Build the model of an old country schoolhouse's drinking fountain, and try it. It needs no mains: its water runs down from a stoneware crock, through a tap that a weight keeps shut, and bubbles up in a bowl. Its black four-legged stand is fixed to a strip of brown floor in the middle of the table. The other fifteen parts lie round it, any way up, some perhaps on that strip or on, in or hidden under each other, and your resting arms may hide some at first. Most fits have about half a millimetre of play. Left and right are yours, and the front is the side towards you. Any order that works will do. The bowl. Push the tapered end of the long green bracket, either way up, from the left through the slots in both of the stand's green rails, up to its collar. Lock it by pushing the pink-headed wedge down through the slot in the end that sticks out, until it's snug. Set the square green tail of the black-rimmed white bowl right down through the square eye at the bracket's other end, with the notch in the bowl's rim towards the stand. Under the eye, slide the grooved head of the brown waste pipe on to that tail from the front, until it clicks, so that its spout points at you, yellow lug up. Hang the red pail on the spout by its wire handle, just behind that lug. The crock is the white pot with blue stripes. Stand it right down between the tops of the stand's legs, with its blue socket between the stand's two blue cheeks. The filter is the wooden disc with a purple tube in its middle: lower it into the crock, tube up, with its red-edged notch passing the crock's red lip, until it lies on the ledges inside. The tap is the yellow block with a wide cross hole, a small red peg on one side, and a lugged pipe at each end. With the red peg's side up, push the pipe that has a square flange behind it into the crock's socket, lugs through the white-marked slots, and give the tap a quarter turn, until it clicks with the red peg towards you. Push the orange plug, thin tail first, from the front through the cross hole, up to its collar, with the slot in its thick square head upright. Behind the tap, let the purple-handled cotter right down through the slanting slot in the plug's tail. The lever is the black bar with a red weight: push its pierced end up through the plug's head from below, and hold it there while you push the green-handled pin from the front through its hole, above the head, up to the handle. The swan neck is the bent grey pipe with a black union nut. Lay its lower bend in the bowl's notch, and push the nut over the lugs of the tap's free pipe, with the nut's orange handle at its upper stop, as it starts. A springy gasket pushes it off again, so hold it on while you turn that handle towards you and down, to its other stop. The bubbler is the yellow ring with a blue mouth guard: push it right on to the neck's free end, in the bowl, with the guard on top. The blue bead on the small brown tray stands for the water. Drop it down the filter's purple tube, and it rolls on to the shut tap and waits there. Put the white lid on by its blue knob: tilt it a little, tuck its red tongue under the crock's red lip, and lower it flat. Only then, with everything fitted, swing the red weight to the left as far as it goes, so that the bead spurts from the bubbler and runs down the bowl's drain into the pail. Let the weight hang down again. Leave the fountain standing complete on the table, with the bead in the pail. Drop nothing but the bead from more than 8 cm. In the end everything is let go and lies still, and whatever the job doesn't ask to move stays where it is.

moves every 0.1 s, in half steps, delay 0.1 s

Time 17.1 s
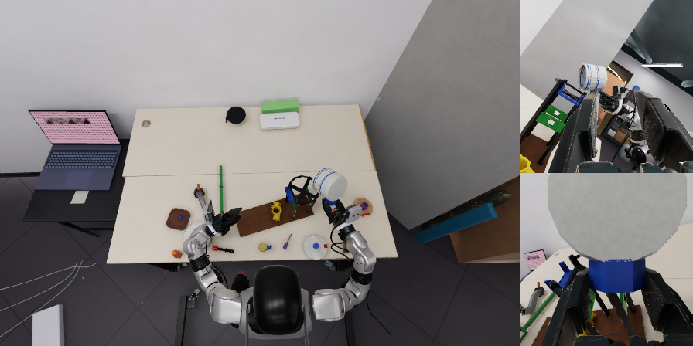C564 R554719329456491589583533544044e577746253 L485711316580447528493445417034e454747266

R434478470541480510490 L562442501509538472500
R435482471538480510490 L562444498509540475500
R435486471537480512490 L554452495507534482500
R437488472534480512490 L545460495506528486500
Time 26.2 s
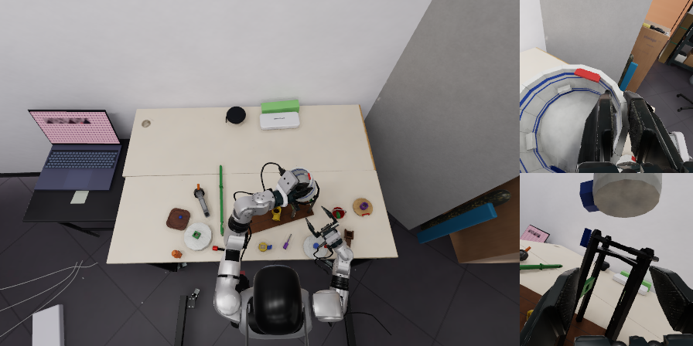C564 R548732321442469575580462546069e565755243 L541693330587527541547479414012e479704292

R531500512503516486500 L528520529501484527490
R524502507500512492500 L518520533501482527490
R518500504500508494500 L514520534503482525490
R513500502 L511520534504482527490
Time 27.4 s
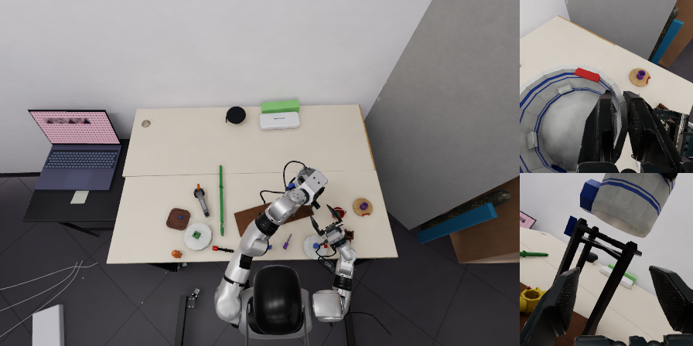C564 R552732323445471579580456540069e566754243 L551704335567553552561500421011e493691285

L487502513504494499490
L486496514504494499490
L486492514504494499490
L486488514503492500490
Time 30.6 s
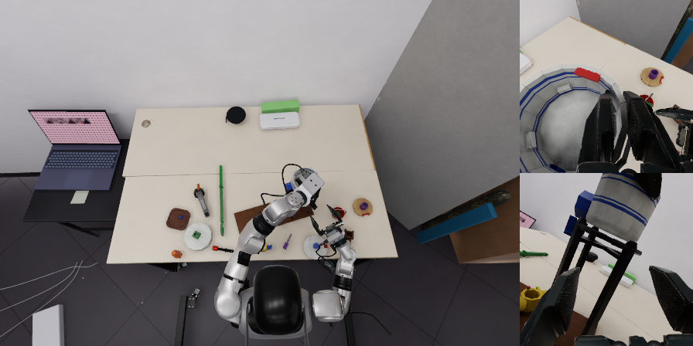C564 R552732323445472579581456540069e566754243 L549709337563551558565505424011e491698288

L503508494
L503506494
L501506496
L501506496
L500506497
L500506497
L500506497
L501504499
L501504499
L501504499
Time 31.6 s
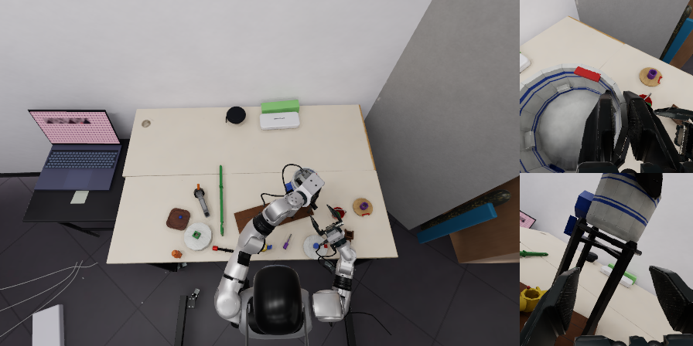C564 R552732323445472579581456540069e566754243 L549709337564552557564504424011e491698288

hold
hold
L499496501
L499488501
L499490501
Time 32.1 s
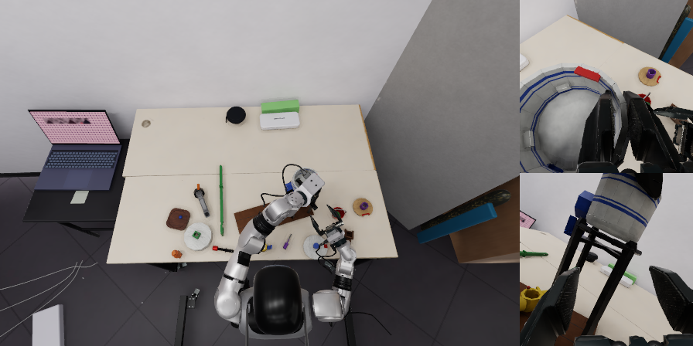C564 R552732323445472579581456540069e566754243 L550711336565555553563501422011e491698288

L496482510507496499490
L497474511510496499490
L496474510510496499490
L496476510510496499490
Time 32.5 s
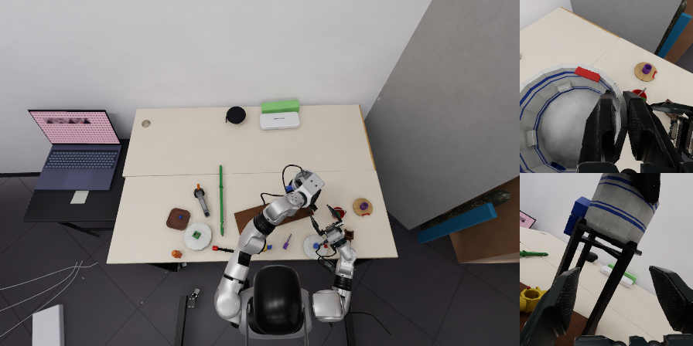C564 R552732323445472579581456540069e566754243 L550711336565555553563500422011e491698288

L496474510513496499490
L496476510511496500490
L498478510509496497490
L499486507506498497490
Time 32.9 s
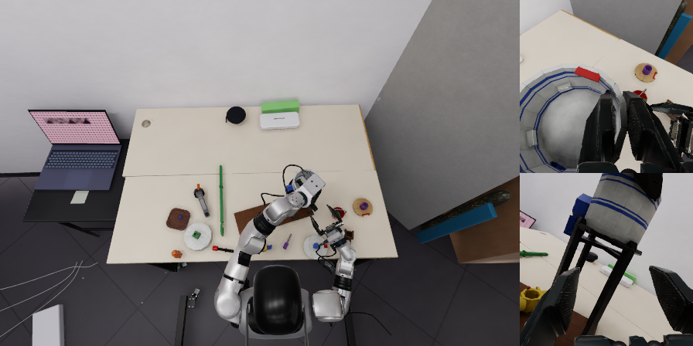C564 R552732323445472579581456540069e566754243 L550709336565554554563503422011e491697288

L496494507
L497496506
L499498504
hold
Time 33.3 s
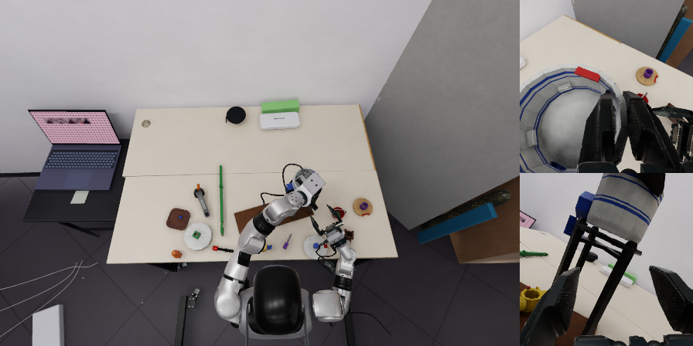C564 R552732323445472579581456540069e566754243 L550708336565552555563503422011e491697288

hold
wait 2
L499496499496498501490
L500494497493496501490
L500496497493496501490
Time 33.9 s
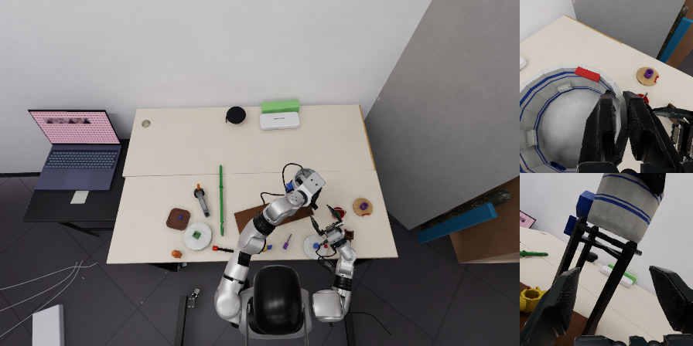C564 R552732323445472579581456540069e566754243 L549707337564553556564503423011e491696288

L501502496
L501504496
L501502496
L503502494
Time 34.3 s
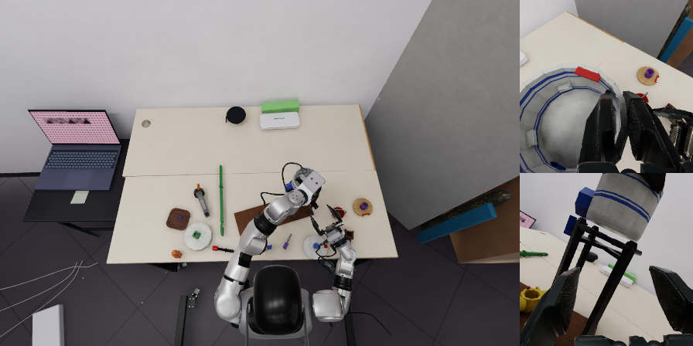C564 R552732323445472579581456540069e566754243 L549707337563554555565501424011e492694287

L501502496
L503500497
hold
hold
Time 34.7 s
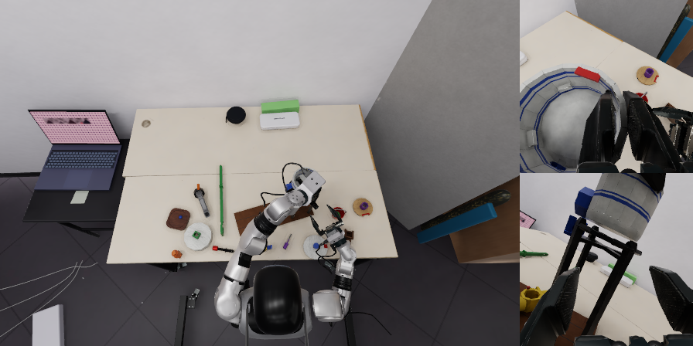C564 R552732323445472579581456540069e566754243 L550707336564554555565501424011e492694287

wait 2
L501500499
L501502499501500501490
L501504499
L501504499
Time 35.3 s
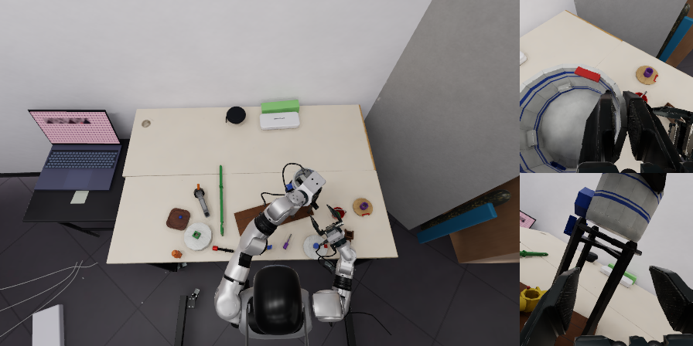C564 R552732323445472579581456540069e566754243 L550707336563554555565502424011e492694287

L500506497
L500506497
L500506497
L500504497
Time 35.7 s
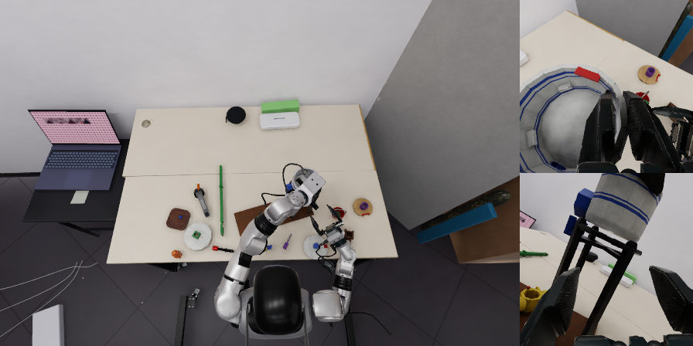C564 R552732323445472579581456540069e566754243 L549708337562554556565503424011e492695287

L501504499
L501504499
L501504499
L501506499
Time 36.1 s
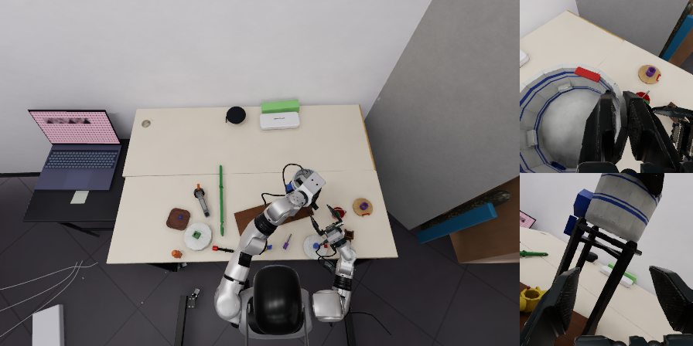C564 R552732323445472579581456540069e566754243 L549708337562555556565503424011e492696287

L501506499
L503504497
L501504499
L500504500
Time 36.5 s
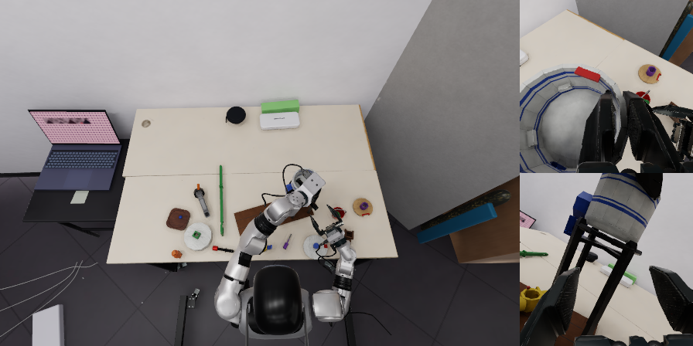C564 R552732323445472579581456540069e566754243 L549709337562555556565503424011e492696287

hold
hold
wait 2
L500508500
L500514500
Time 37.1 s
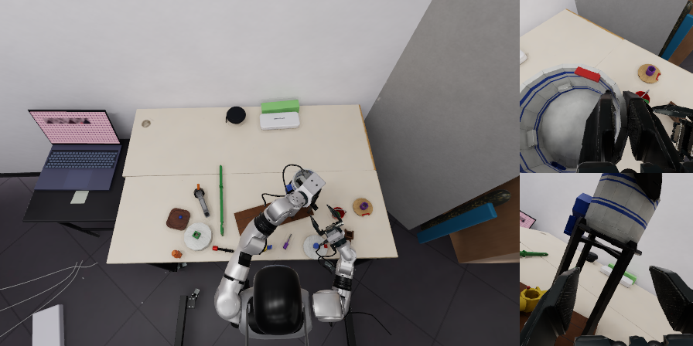C564 R552732323445472579581456540069e566754243 L550710336563555555565502424011e492697288

L500516497
L499510499
L500512500
L500516500
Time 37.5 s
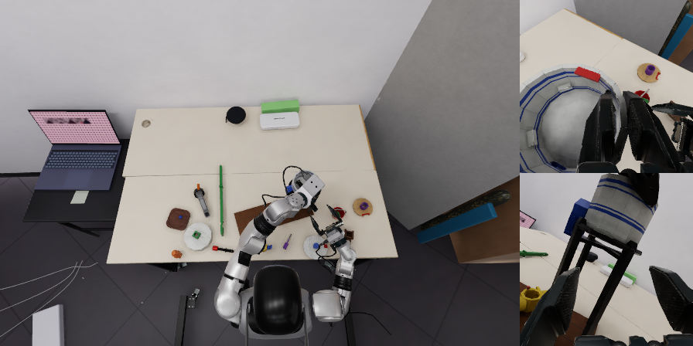C564 R552732323445472579581456540069e566754243 L550713336563554555565502424011e491700289

L500518500
L500510500
hold
hold
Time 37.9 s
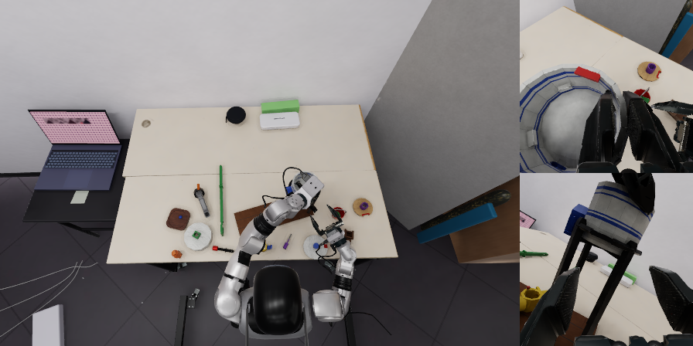C564 R552732323445472579581456540069e566754243 L550714336563554555565502424011e491702289

hold
R510502507496506504475 L500502500500500500514
R521504513491510508475 L500500500
R538510524484520513485 L500502497500502500520
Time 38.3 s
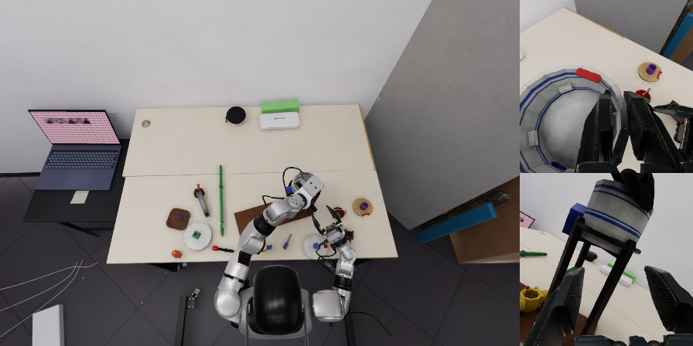C564 R553733324448473581582459539046e566754243 L550713336564553556565503424022e491702289

R551514529480528517500 L497506497497500503511
R559522532476532518500 L499504499499500501506
R563530530473534518500 L499504499
R566536528472534517500 L497492497
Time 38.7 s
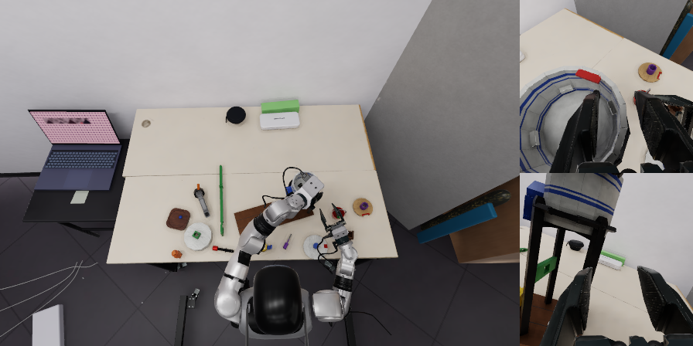C564 R563737329465480592592473529045e566754243 L550713336563554556565503424033e491701289

R568536526472536514500 L496482496
R568538521472536511500 L493466493
R568538518472536508500 L492458491
R571536515473538510500 L490462493
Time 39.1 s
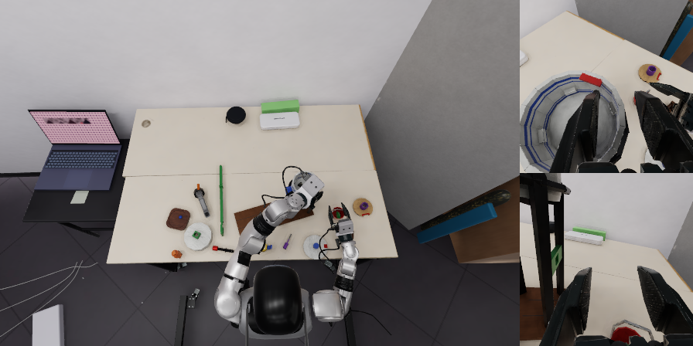C564 R574744333487496599598485512045e567754244 L549708336563553557565504424033e491698288

R571532512474538508500 L493468493
R572530508476538510500 L496482496
R572528505474538508500 L497494497
R569526502477540511500
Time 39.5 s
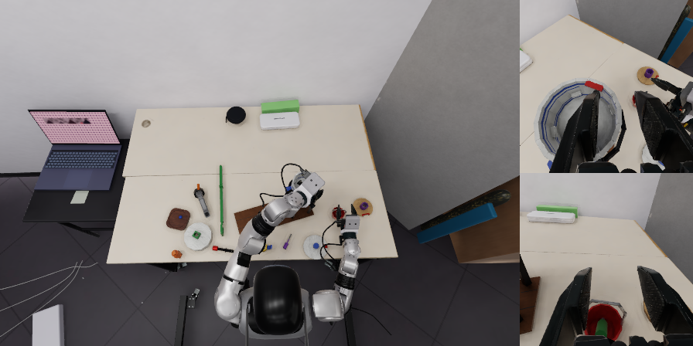C564 R586750334509511599599491492045e567754247 L548704335563554556565503424033e491694287

R569524499477540511500
R564522496477540514500
R559524495479540515500e491496545 Le492492500
R554532492476540518500e488496548 Le492490500
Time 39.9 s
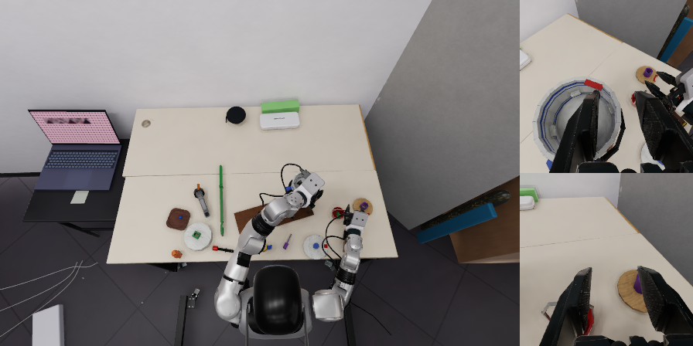C564 R596754335530525592595497470045e567753253 L548704334563554556565502424033e491694287

R551536492474538517500
R543542492474532517500
R530542493477526514500
R520538495481520513500
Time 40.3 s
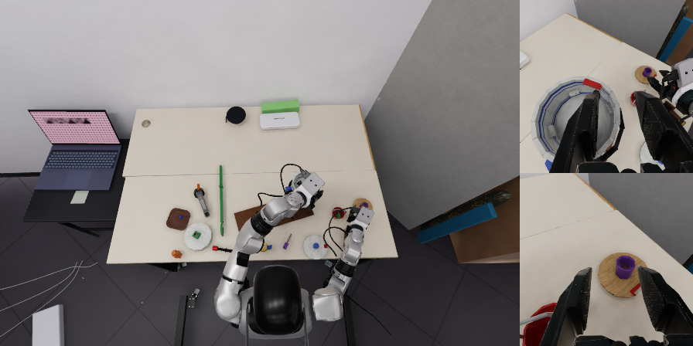C564 R603761333544541580588501452045e566752260 L548704334563554555565502424033e490693287

R511526497487514507500
R507520501493508504500
R504516504496506501500
R503512506496504501500
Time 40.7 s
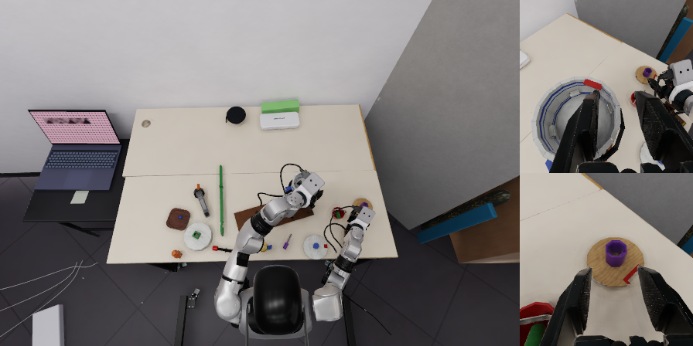C564 R605766332547549574584501446045e565751262 L548704334563554556565503424033e490693287

R501508507
R503508509497502500500
R503508509499504501500
R501504507
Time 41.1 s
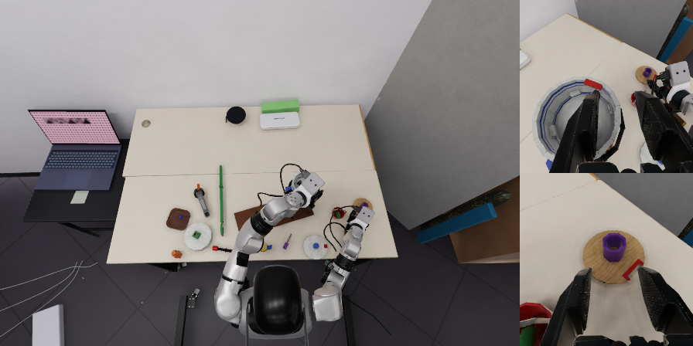C564 R605769333547552571583501444045e564751263 L548704334563554556565503424033e489693287

R501498507
R499494507
R497492508
R497490508
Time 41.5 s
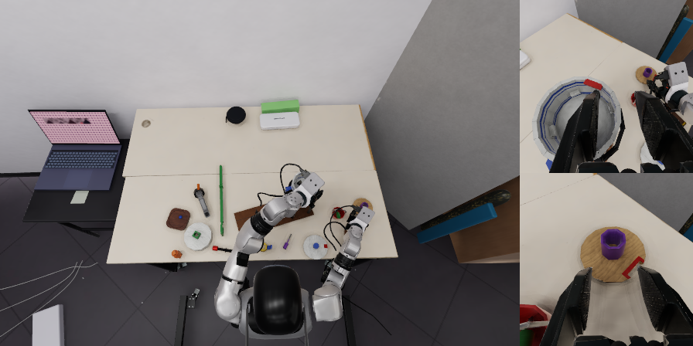C564 R606770333548552571583501444045e564751264 L548704334563554556565503424033e489693287

R499490507
R497492506
R499496504
R499496504
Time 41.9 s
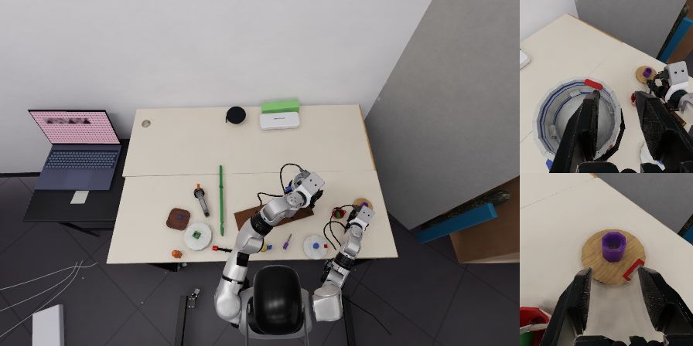C564 R606769333548551571582501443045e564751264 L548704334563554556565503424033e489693287

hold
hold
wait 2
R510508513501500499500
R520514523
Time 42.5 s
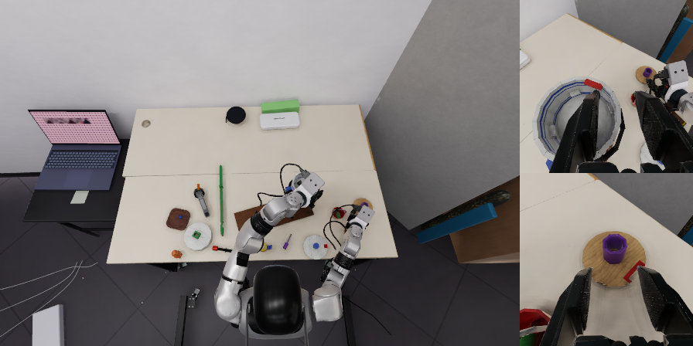C564 R606769334548551571582501443045e564750265 L548704334563554556565503424033e489693287

R521514521503500497500
R518514519
R517512517
R517510517
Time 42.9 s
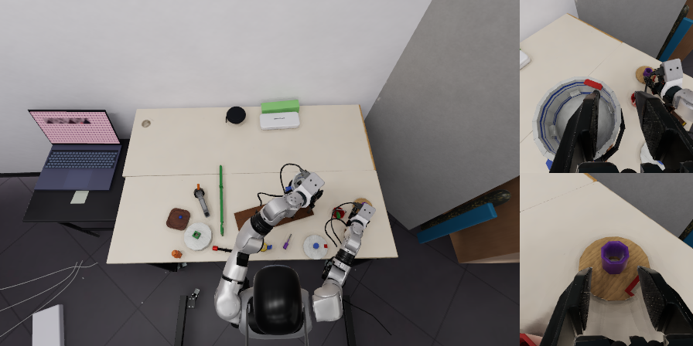C564 R609771338549549572582501443045e565749267 L548704334563554556565503424033e489693287

R514510514500498497500
R511510511
R511506511
R510506513
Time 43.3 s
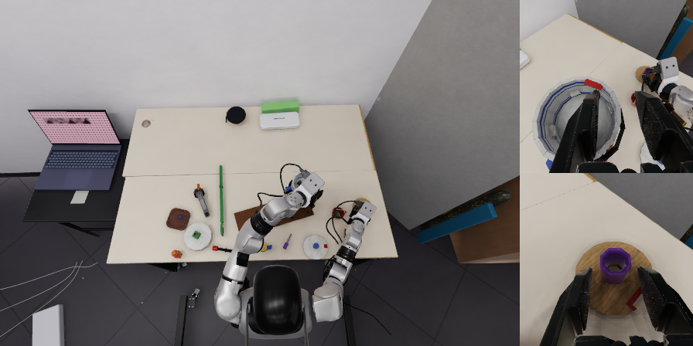C564 R611773340549549572583500444045e567747269 L548704334563554556565503424033e489693287

R511506511
R507504507
R504500501
R503498500500500500471
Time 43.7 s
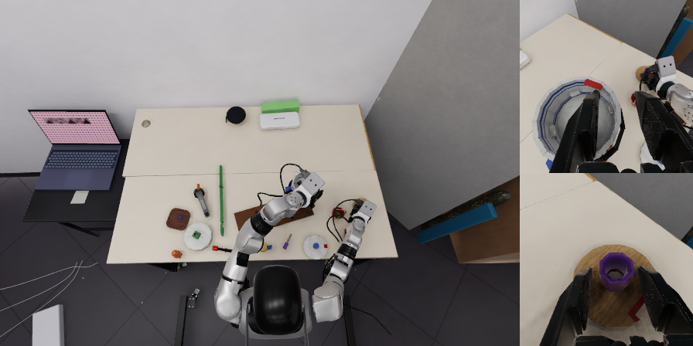C564 R612774342549549572583500444045e567746270 L548704334563554556565503424033e489693287

R501496501501500499471
R503496500501500499482
R503496500501500499488
R501498501500500500488
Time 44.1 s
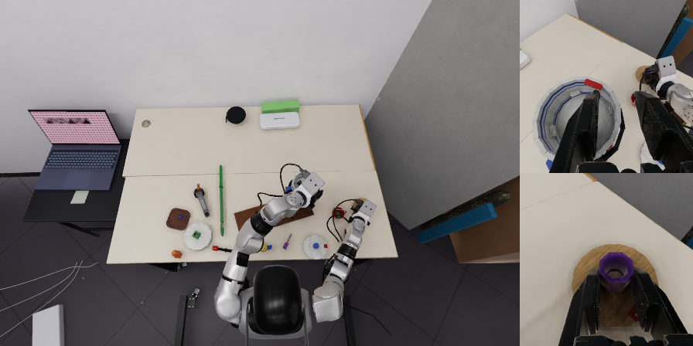C564 R612774342549549573583500444028e567746270 L548704334563554556565503424033e489694288

R503498500500502500488
R503478500 L500496497506498500500
R501454501 L500494497513498502500
R497430500501494501490 L507492485523498500537
R494418497503486503490 L510494476530496502537
R492442497503488503490 L510492476523498500523
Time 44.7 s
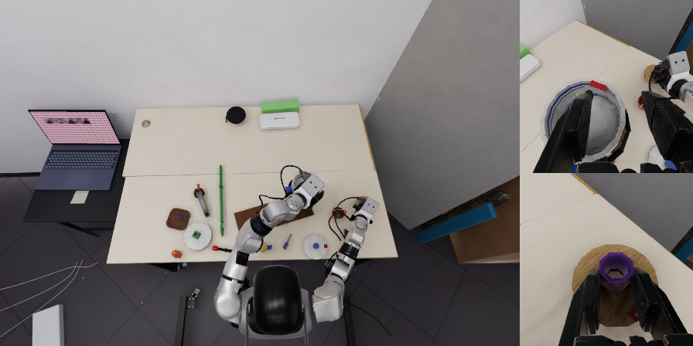C564 R613764342547548574584500446028e569744270 L548704334560548564568512427065e489698289

R484446496501482504490 L507490476523498497505
R479442493500474506490 L505494476524496499500
R479432490500470503490 L510500470525498497500e499538504
R469432491500466503490 L509496469525500497500e497534503
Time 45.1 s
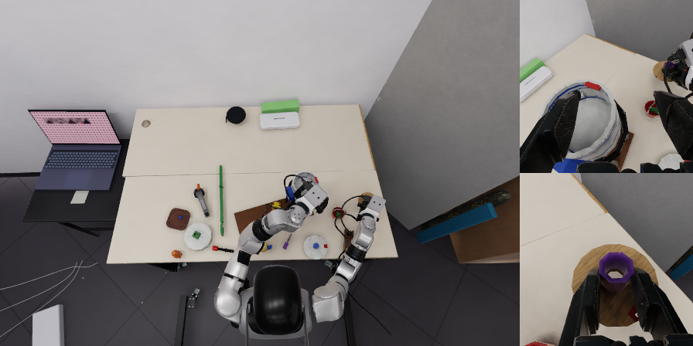C564 R611752341537547580590500457028e574740269 L549703330559538572570522432069e490706289

R463434491499462501490 L509504466524500496500
R470444493499470501490 L510506468520500497500
R466448494497468503490 L507504468521500496500
R460444497499464504490 L506504469521500496500
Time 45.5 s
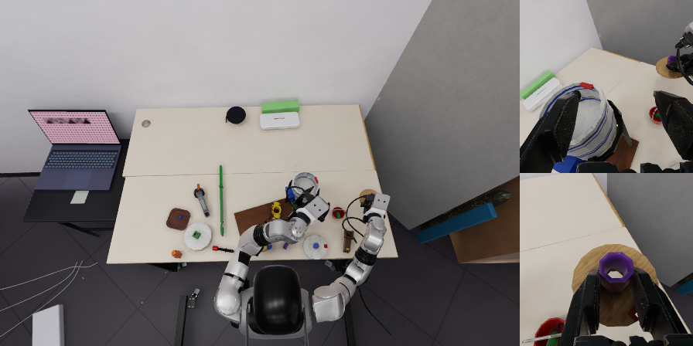C564 R605740339519548586598499478028e581733268 L549705325558526577571530436069e490713289

R467446498500470503490 L506506472517500495500
R460448500500470506490 L505504476514500494500
R456446498497466506490 L502506479514498494500e493520499
R466450497500472503490 L502508482510500496500e492516500
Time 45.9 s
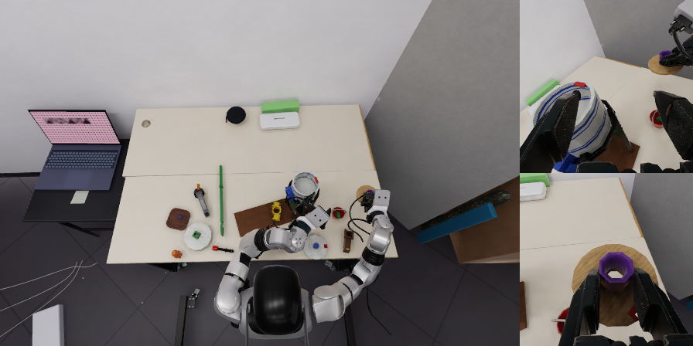C564 R600730340505547588600498496028e585727267 L550706322559519579572534439069e490717289

R460454497499470504490 L503510477510502496500
R452450497499466507490 L505514476509502494500
R462448495501472504490 L503510477507500496500
R456456495500470506490 L503506480510498496500
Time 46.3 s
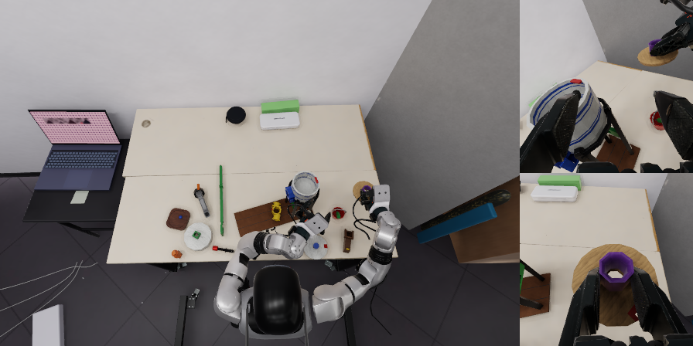C564 R593720339488548587599498514028e588718267 L550708319559514579572536440069e489720288

R448454495499466507490 L500508480510500496500
R459454495500472506490 L500508483509500494500
R456466495497472506490 L500506483509500494500
R451468495497470506490 L499508484509498494500
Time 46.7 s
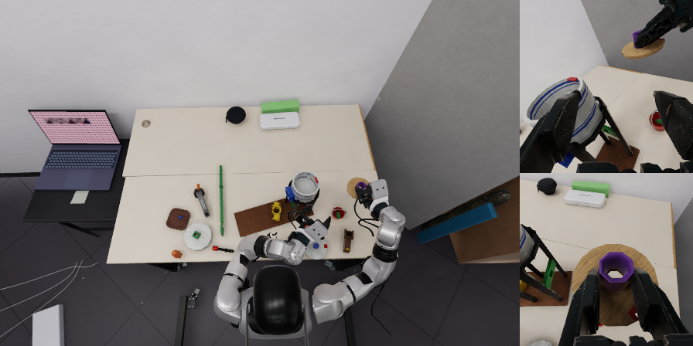C564 R584713339472548583595499532028e588710268 L550709316559509580572538442069e489724287

R445462498499468504490 L499510482509498494500
R445468498497468503490 L499510479507500493500
R446474499497470503490 L500504486506500494500
R448478501496472501490 L500500492
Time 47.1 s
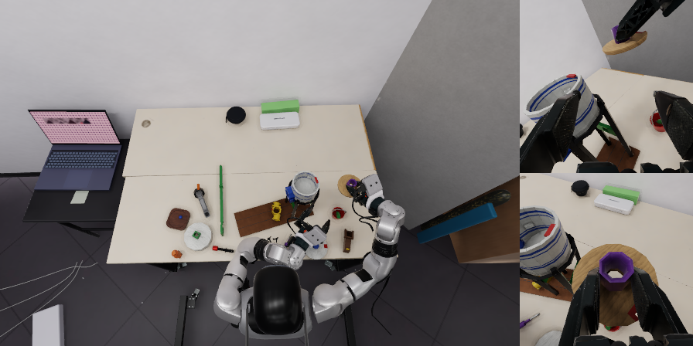C564 R573705338455548576586499552028e586704271 L550711313559504580573539444069e488726286

R446482502496474501490
R446484502496476501490
R449486502497476500490
R449484505497476500490
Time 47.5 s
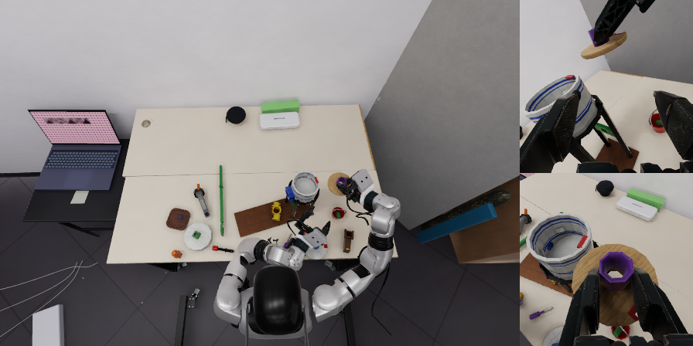C564 R562701338443550565575498567028e582700275 L550711313559503581573539444069e488727286

R450484507497478500490 Le509512492
R452486505497480500490 Le509510492
R455488505499482501490
R455488505499482501490
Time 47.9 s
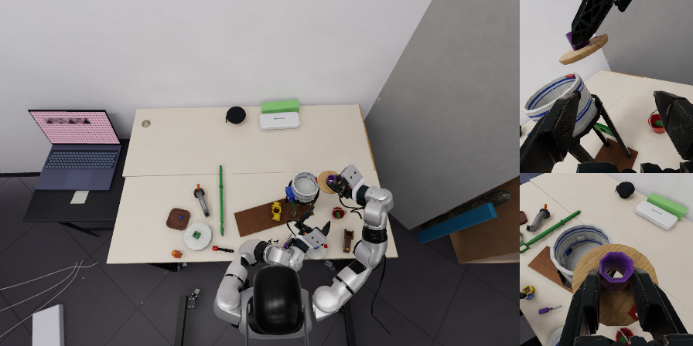C564 R555700339437553558566497575028e578697278 L550711313559503581574538445069e489728285

R455488505500482503490e482478510
R458488505500482503490e480478508
R456490504497482506490
R455492505497484506490
